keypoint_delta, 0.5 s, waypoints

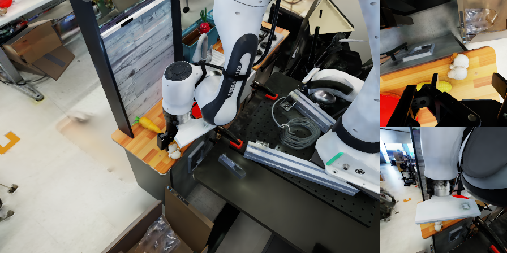R -43 787 508, -5 100 1, -78 -3 -63, 86. Camera 877, 1 80 60, 100 -1 0

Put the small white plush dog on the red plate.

R494519503496501500495498502
